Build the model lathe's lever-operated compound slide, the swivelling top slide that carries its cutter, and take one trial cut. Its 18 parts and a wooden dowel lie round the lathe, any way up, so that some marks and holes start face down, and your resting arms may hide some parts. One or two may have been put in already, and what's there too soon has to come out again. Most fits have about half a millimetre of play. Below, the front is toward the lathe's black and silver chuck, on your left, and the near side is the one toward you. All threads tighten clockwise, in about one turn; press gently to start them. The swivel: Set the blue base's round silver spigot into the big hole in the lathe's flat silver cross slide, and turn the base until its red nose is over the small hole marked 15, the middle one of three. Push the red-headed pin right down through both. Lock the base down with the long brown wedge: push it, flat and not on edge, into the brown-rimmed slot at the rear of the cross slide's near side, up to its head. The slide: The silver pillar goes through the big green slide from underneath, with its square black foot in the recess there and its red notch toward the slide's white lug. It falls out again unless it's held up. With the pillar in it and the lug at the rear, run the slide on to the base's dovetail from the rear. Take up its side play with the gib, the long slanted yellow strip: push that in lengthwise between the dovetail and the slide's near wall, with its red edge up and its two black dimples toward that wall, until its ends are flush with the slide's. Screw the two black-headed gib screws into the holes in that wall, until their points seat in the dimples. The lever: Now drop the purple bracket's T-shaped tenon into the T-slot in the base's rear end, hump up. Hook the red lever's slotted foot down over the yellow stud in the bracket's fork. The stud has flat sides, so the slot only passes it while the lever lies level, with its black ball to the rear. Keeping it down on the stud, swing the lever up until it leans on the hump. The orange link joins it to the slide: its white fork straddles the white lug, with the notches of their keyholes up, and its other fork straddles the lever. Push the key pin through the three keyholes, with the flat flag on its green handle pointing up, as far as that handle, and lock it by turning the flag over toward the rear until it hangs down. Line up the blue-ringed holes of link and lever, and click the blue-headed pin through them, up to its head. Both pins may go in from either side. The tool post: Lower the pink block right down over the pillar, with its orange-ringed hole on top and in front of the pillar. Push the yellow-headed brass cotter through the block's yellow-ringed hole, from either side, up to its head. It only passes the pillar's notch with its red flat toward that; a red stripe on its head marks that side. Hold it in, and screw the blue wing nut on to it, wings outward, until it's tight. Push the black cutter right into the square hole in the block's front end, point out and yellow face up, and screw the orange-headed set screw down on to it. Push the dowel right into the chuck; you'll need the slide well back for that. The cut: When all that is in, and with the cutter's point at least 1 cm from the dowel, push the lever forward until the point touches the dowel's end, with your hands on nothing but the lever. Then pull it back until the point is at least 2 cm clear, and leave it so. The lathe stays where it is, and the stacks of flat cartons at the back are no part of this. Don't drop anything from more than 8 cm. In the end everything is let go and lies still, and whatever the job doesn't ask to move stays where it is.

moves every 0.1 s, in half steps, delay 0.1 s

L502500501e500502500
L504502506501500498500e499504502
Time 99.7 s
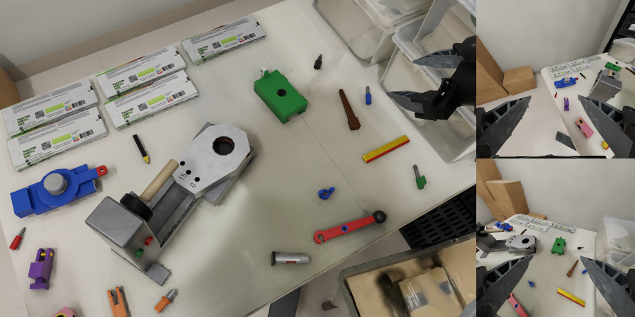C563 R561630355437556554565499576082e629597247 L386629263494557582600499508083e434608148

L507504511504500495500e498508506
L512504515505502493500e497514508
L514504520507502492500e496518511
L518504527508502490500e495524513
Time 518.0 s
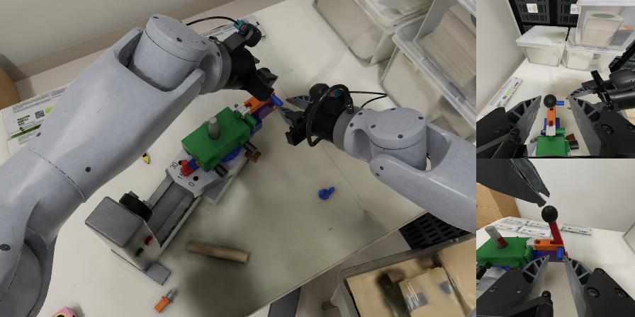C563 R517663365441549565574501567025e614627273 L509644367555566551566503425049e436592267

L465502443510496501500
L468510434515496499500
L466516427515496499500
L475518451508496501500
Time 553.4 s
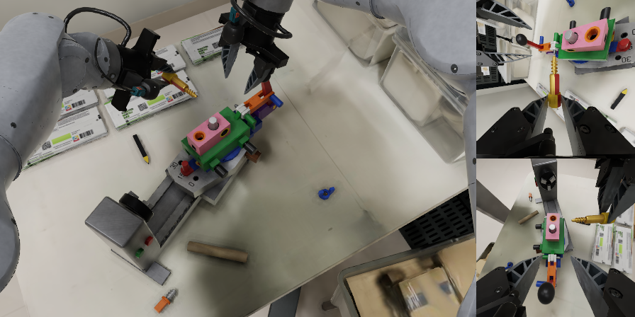C563 R494648364469590470432501573049e554572320 L466652371550573546451568445021e438577267

R497496501 L513534500503506499490e501532504
R497496503e492488497 L508528503503504497490
R497494503e491488497 L501534498
R499494504 L509530499502504501490
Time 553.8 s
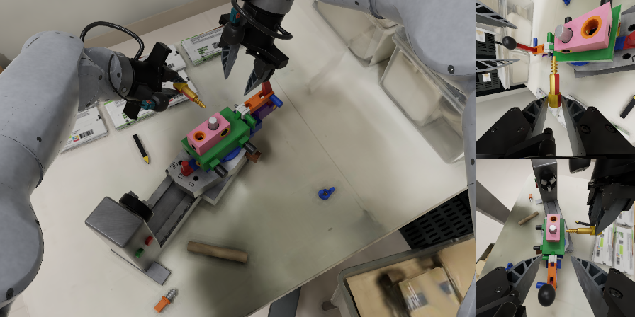C563 R494648364469590469432501573049e553571320 L470659372552572546449569449021e439584269

R494492504 L504524499
R495494502 L503520499500504500490
R495496502 L501514498
R497496501 L501514498
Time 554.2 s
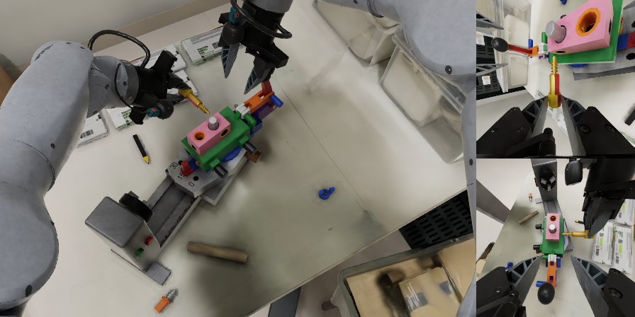C563 R494648364469590470432501573049e553571320 L471663372554571545448570451021e441587270

R497494501 L501512498502502501490
R497496503 L500512500
R497494503 L500512500
R497494503 L501510498
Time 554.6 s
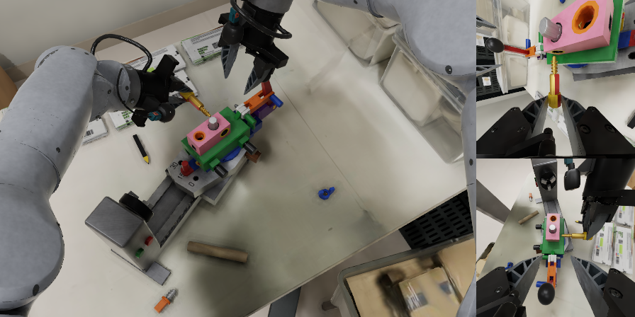C563 R494648364469590470432501573049e553570320 L472665372555571545448571452021e441589270

R497496503 L499506497
R497496503 L496504499
R497494503 L496502499
R497496501 L496502499
R497496501 L496502499
R497496501 L496502499
R497496503 L496502499
R497496503 L496502501
R497494503e494490498 L496502501
R497496501
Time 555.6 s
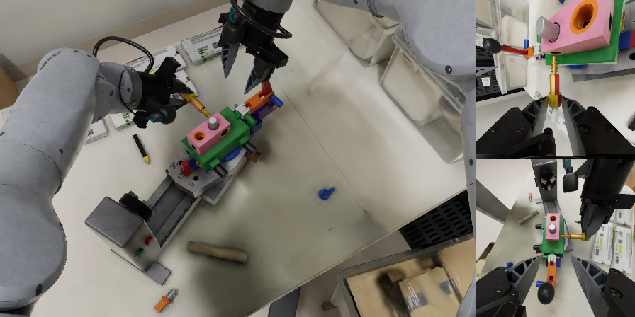C563 R494648364469590470432501573049e553570320 L472666372555571545448571452021e442589270

R498494506
R495494502
R495494502
R497494503
R497494503
R497494501
R497494501 L501500498502500501490
R497494503 L504500495
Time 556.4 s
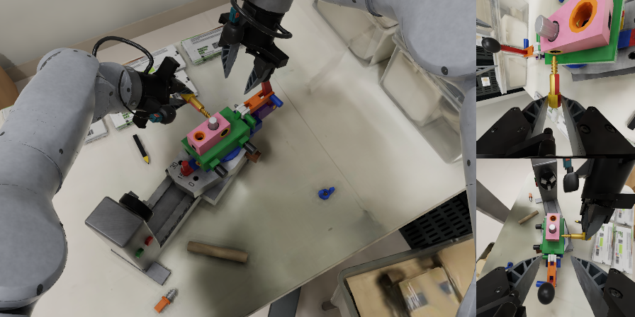C563 R494648364469590470432501573049e552570320 L472666372554571545448571453021e442589270

R497496503 L505498491
R497496503 L497496490
R497496503 L498496489
R497496501 L498496489
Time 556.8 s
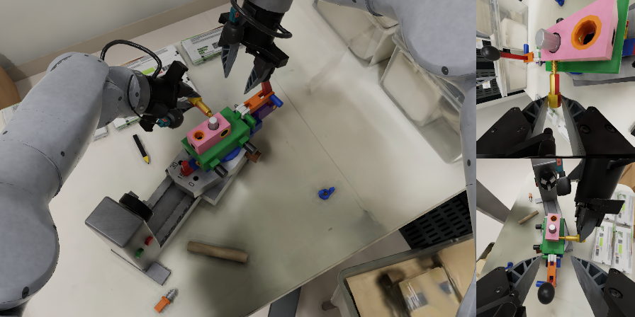C563 R494648364469590470432501573049e552570320 L476666370555571545447571453021e441587270

R497496501 L494498492
R497496501 L492498493
R497496503 L491496495
R497496503 L494496494
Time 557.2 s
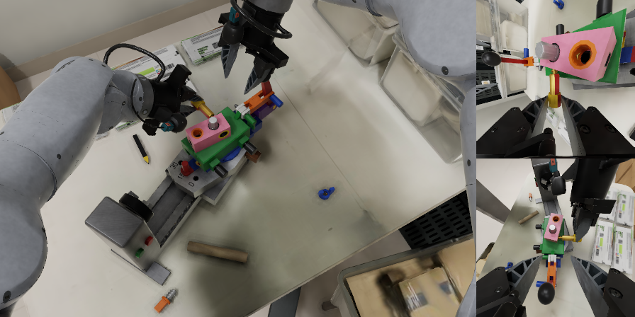C563 R494648364469590470432501573049e552570320 L477666368555571545447571453021e439585269

R497496503 L493496495
R497496503 L492498497
R497496501 L492498497
R497496501 L492498497
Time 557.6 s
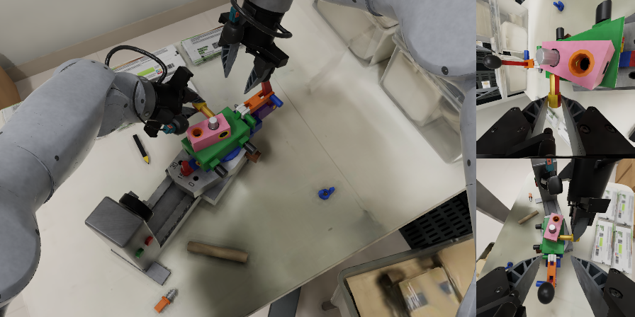C563 R494648364469590470432501573049e552570320 L478666367554571545447571453021e438583268

R497496503 L492498497
R497496503 L492498499
R497496503 L492498499
R497496501 L492498499
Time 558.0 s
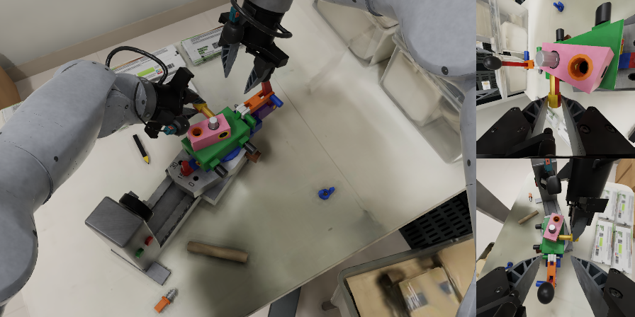C563 R494648365469590470432501573049e552570320 L478666366554571545447571453021e438583268

R497496501 L489498500
R497496501 L489498500
R497496501 L489498500
R497496501 L491496501
R497496503 L491498501
R497496503 L489498500
R497496503 L489498500
R497496501 L491498501
R497496501 L491498501
R497496501 L489496500
R489510488502500501510 L489496500
R483524475502500501510 L489498500
R484532467501500498506 L489498502
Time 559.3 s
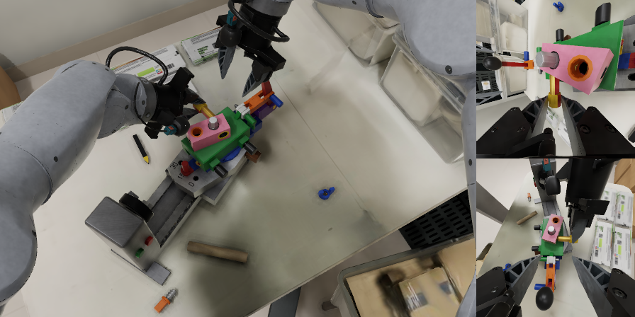C563 R492650363468590471432500573056e552569320 L478666366554571545447571453021e438583268

R485530469 L489498502
R492518480 L489498502
R495514485 L491498501
R492516487 L491498501
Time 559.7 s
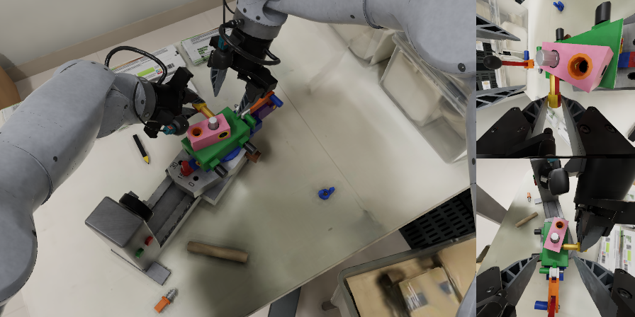C563 R490655358469591471432500573059e553568319 L478666367554571545447571453021e438583268

R491516484 L491498501
R494514487 L491498501
R496508492 L491498501
R498506495 L491498501
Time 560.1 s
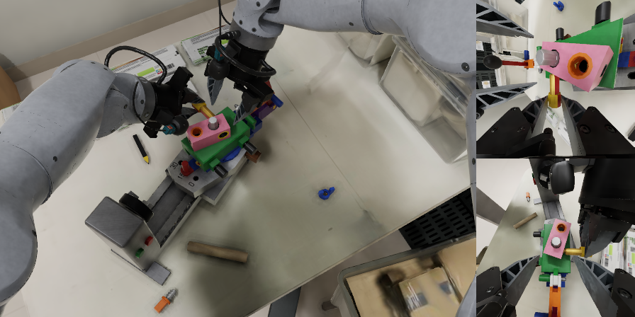C563 R488658355469591471432500573059e553568319 L477666367554571545447571453021e438583268

R497508497 L493498502
R497510497
R497512497
R497512497
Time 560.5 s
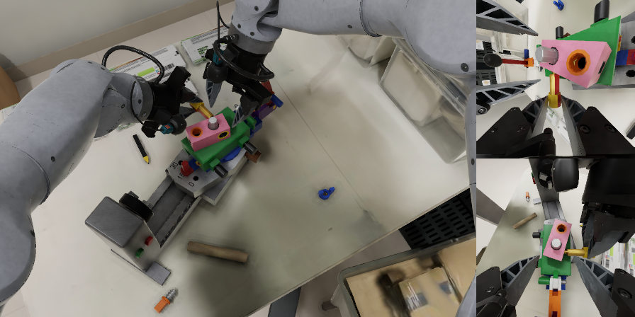C563 R488659354469591471432500573059e552568319 L477666367554571546447571453021e438583268

R497512497
R499508497
R501504498500500500493
R500502500500500500493
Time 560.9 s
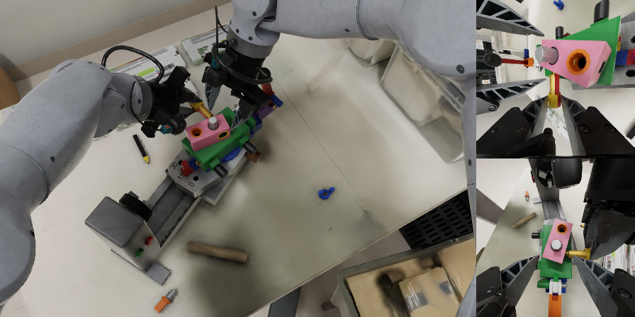C563 R487661354469591471432500573058e552569319 L476666367554571546447571453021e438583268

R500502500500500500495
hold
hold
hold
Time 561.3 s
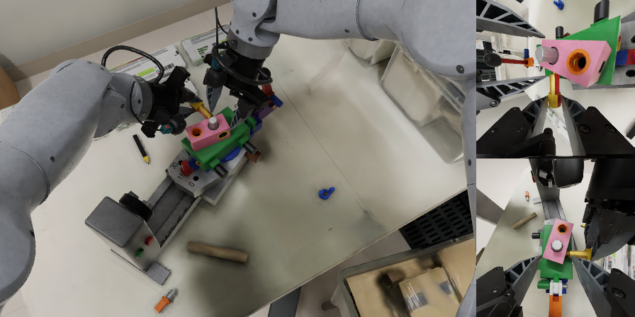C563 R487661354469591471432500573052e552569319 L476666367554571546447571453021e438583268

R499500502500500500494
R499500502500500500494
hold
hold
hold
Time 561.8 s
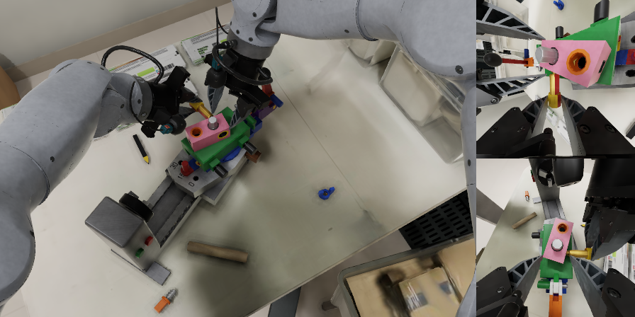C563 R487661354469591471432500573047e552569320 L476666367554571546447571453021e438583268

hold
R500500500500500500494
R500500500500500500494
hold
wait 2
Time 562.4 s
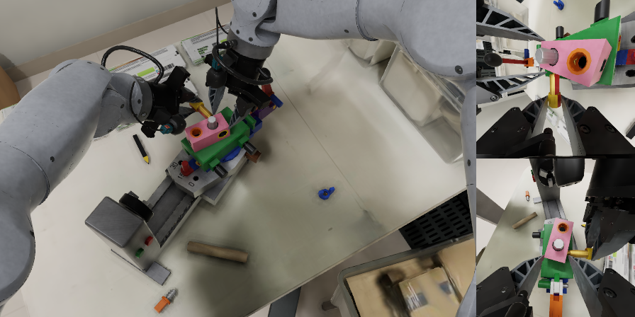C563 R488661354469591471432501573042e552569320 L476666367554571546447571453021e438583268

hold
R500500500500500500488
R500500500500500500488
R500500500500500500492
R500500500500500500493
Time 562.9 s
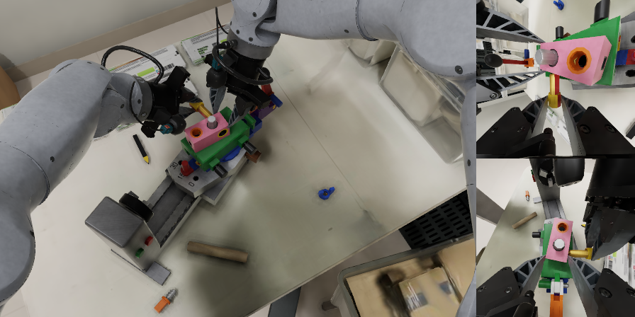C563 R488661354469591471432500573038e552569320 L476666367554571546447571453021e438583268

R500500500500500500493
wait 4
R499500502500494500490
R497500501500486500490
R497500501500484500490
R497500501500484500490
R497500501500484500490
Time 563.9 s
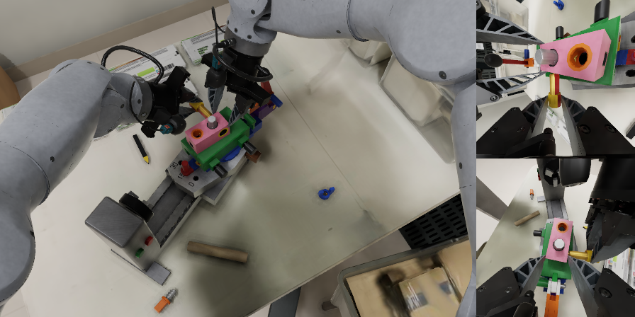C563 R487661354472590468426500567038e549571320 L476666367554571546447571453021e438583268

R497500501500484500490
R498500499500490500490
hold
hold
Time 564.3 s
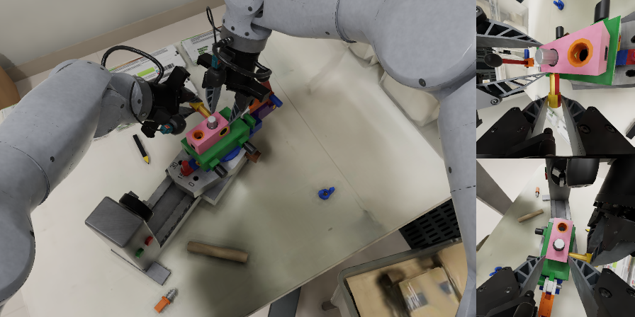C563 R487661354474590466420500560038e547573320 L476666367554571546447571453021e438583268

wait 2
L499500497
hold
L496500499
L496498501
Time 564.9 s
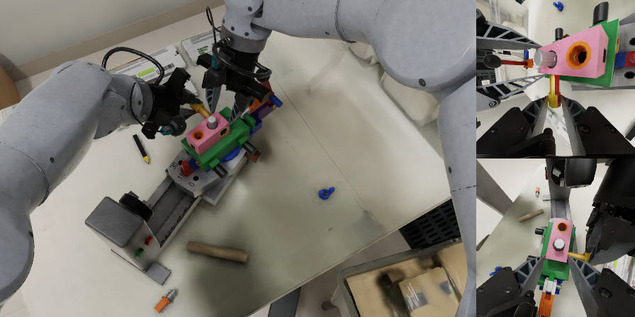C563 R487661354474591466420500560038e547573320 L477666366554571545447571453021e437583268

hold
L498498499
L498498499
L498498499
L501500498
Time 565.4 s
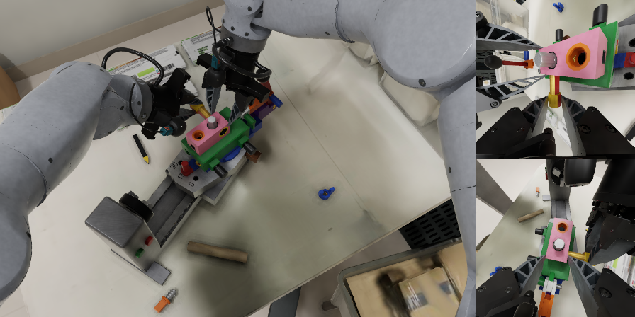C563 R487661354475591466420500560038e547573320 L477666366555571545448571453021e437583268

hold
L499498497
L499498497
L501500498
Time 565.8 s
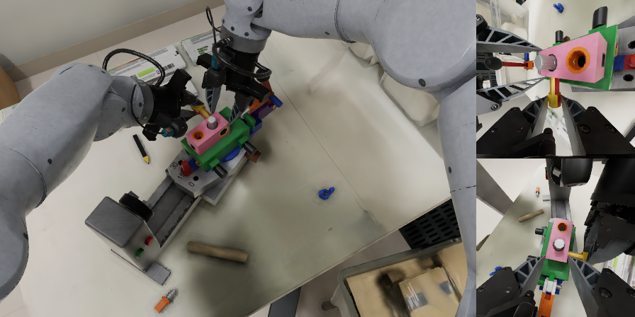C563 R487661354475591466420500560038e547573320 L477666365555571545448571453021e437582267

hold
hold
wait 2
L501500498
L501500496
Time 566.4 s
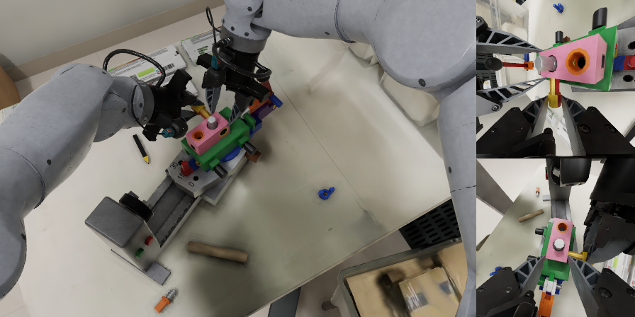C563 R487661354475591466420500560038e547573320 L477666365554571546448571453021e436582267

L504500495
L504500495
L505500493
L505500493
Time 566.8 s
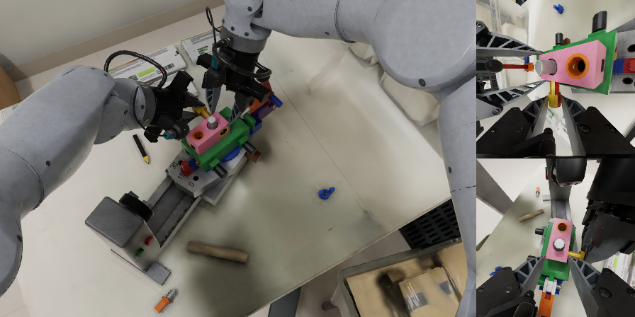C563 R487661354475591466420500560038e547573320 L478666364554571546448571453021e436581267

L504500495
L504500495
L501500496
hold
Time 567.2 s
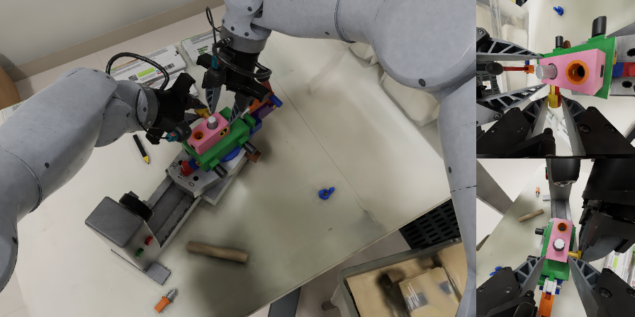C563 R487661354475591466420500560038e547573320 L479666363554571546448571453021e436580266

hold
hold
R500500500500500500514
R500500500500500500507
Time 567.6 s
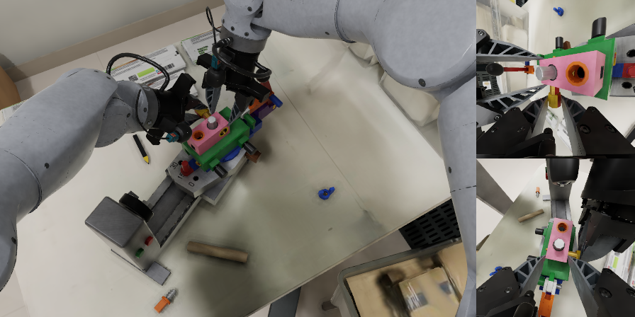C563 R487661354475591466420500560039e547573320 L479666363554571546448571453021e435580266

hold
hold
hold
hold
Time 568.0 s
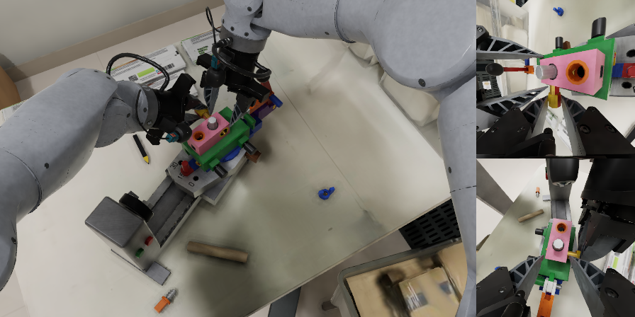C563 R487661354475590466420500560045e547573320 L479666363554571546447571453021e435580266

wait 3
R508482507
R514462513
R537466509507490498509
R561484496513478498509
R570506480514472496506 L503500497
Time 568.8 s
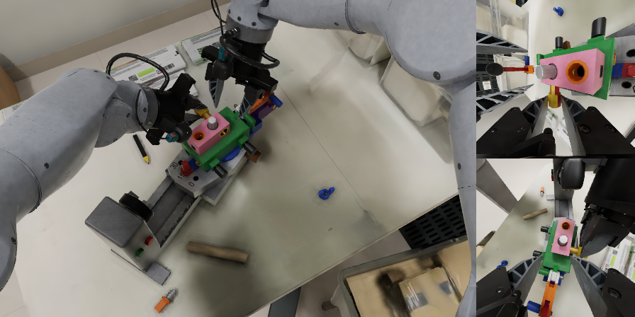C563 R492657355478592467416499555050e550569319 L479666363554571546447571453021e435580266

R567516477513470498500 L504500495
R545512482509480499500 L504500495
R547514480509482499500 L504500495
R557522477513474498500 L506500496
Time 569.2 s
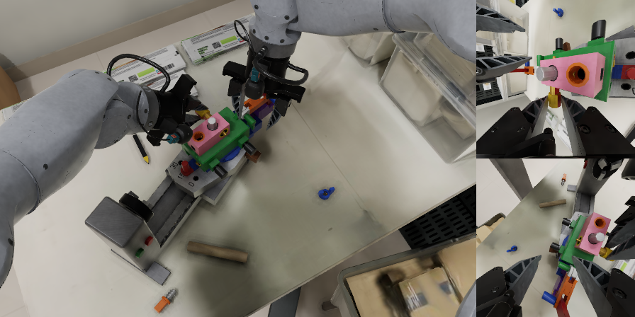C563 R503660351485595472407496538053e558563318 L479666362554571546447571453021e435579266

R545516480508482496500 L506500496
R541516478508482496500 L506500494
R553524476513474498500e549492492 L506500494
R544518477509480499500e547498493 L506500496
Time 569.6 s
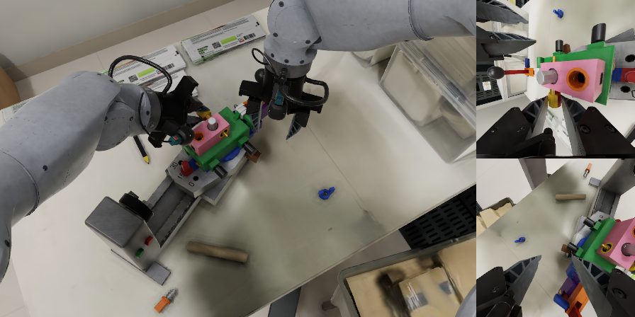C563 R513665347492597478402496521053e564559316 L480666362554571546447571453021e435579266

R538518477508482501500 L506500496
R547524476513474500500 L506500496
R540520476507482498500 L506500496
R541520478507484498500 L506500496
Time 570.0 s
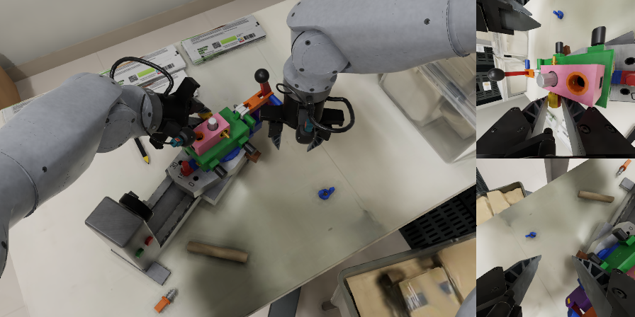C563 R522670342496599484400496504053e572558314 L481666361554571546447571453021e434578266

R550526477513474498500 L504500495
R542522477507482498500 L503500497
R536520476506484500500 L503500497
R542524483511478500500 L506500496
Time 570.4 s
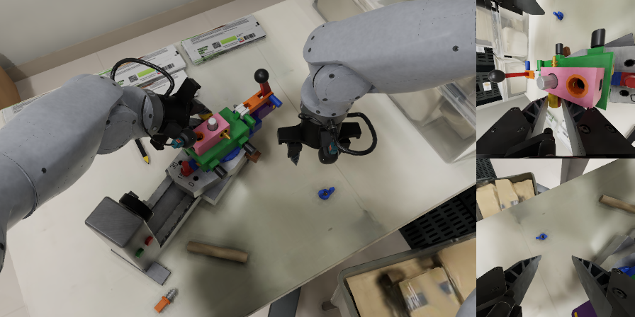C563 R531675338499600491401498488053e579558312 L481666360554571546447571453021e434578265

R542526477509482499500 L506500496
R527524482506488500500 L506500496
R517524487504492499500 L506502496
R516522491503494499500 L505502498
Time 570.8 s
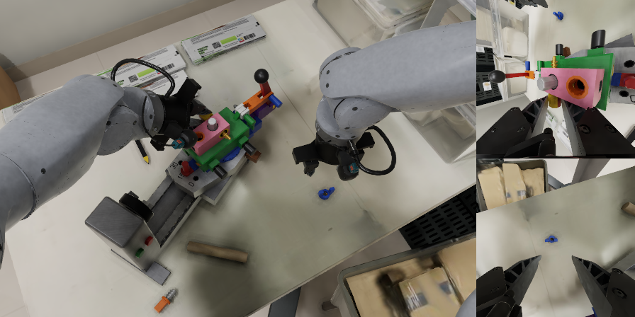C563 R537679335501600498403500476053e585560311 L481666360554571546447571453021e434577265

R514520490501494498500e515516501 L505502498
R512516491e515516501 L505502498
R507514492502498501500 L505502498
R506510496 L505502498
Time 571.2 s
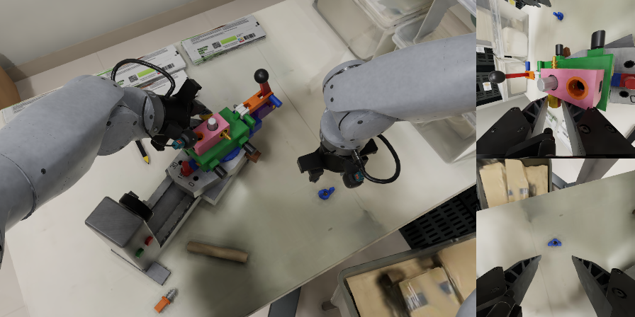C563 R540683334502600499404501472053e587562311 L481666360554571546447571453021e434577265

R506510496500496500500 L505502498
R508510496 L505500498
R508510494
R506506496 L503500499
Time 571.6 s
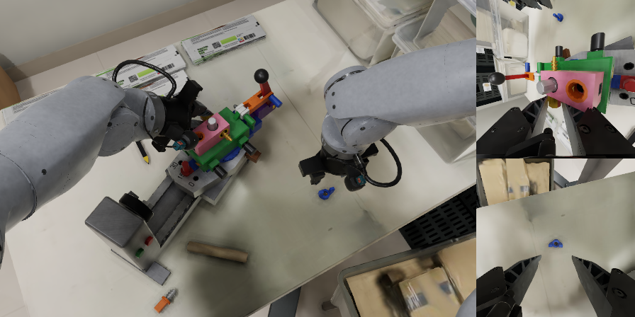C563 R541684334502600500405502470053e587563311 L482666359554571546447571453021e434577265

R503504497 L503502499
hold
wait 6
R503518499
R503534497500502500500
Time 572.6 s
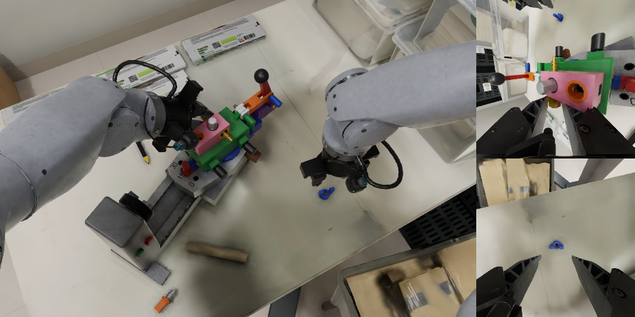C563 R541686333502600500405501470053e587564312 L482666359554571546447571453021e434577265

R503526499
R499522502
R498522506
R499524502
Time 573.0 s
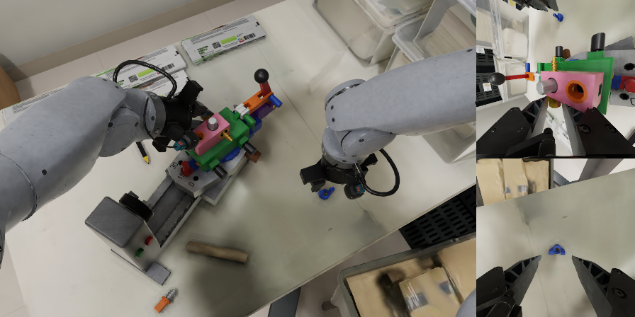C563 R542691332502600499404501471053e586567313 L482666359554571546447571453021e434577265

R499518502502502501500
R497514501
R497512501
R499506504
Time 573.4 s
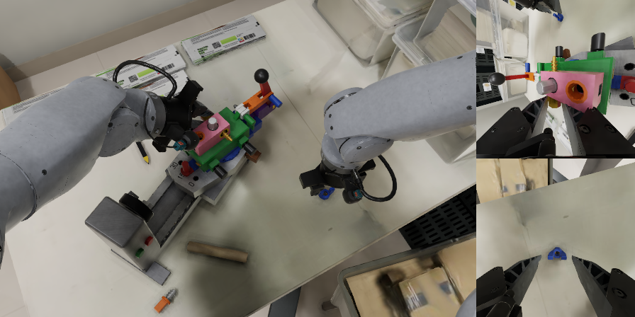C563 R542695332502600500404501472053e585569315 L482666359554571546447571453021e434577265

R498506506
R496508505
R497510503
R497508503
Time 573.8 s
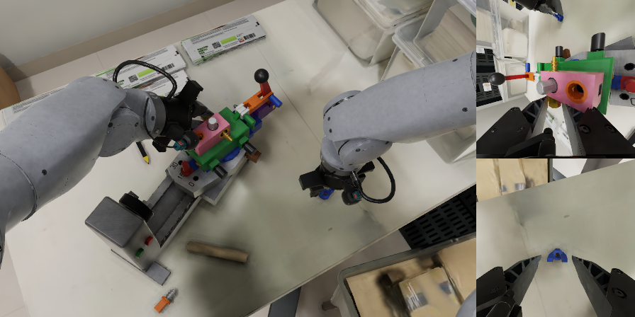C563 R542697332502600500404501472053e584570315 L482666359554571546447571453021e434577265

R496502505500500500460
R496498505500500500460
R497498503500500500461
R497498503500500500467
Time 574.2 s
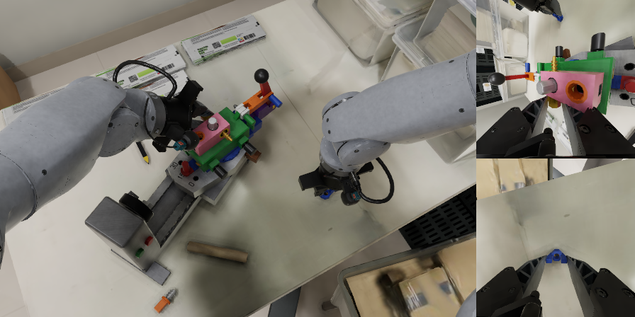C563 R542698332502600500404502472033e583571316 L482666359554571546447571453021e434577265

R497498503500500500467
R497498503500500500467
hold
hold
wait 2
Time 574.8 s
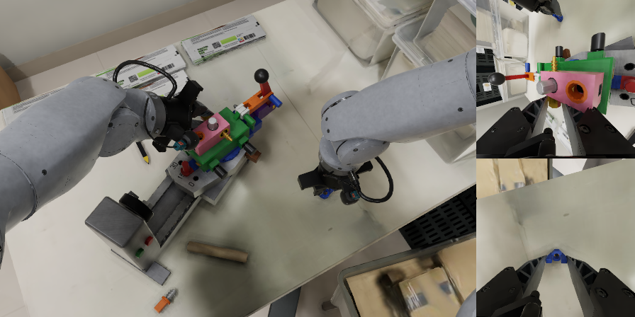C563 R542698333502600500404502472033e583570315 L482666359554571546447571453021e434577265

hold
R500480500
R500460500
R492450504512496502490
R486452504520492503490
R478460501526488505490
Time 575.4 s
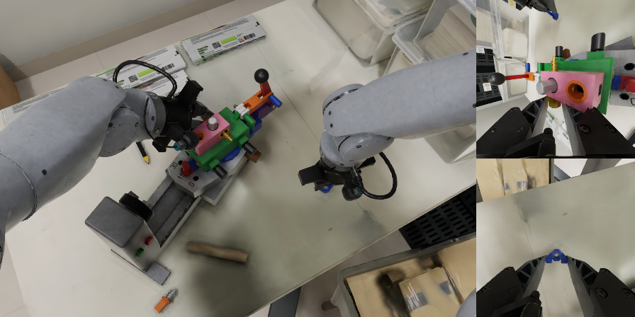C563 R541690333502600505405503470033e586567313 L482666359554571546447571453021e434577265

R476468502532486507490
R473474497532484507490
R472476496532484507490
R470478496531486509490
